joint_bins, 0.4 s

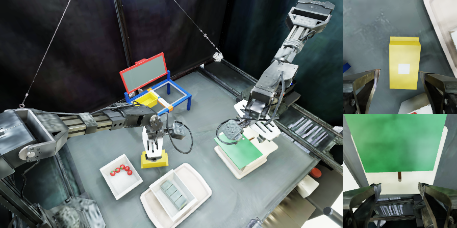R joints 16 3 15 7 82 25, -118 -178 151, -5 -24 -97, 99 -16 -1, 63. L joints 11 10 25 0 54 39, 73 120 71, 0 -2 -100, -88 48 -1, 62. Camera -246 265 681, 53 -38 -76, -59 -81 0

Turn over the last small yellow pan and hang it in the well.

128 128 128 128 128 128 255 128 128 128 128 128 127 255
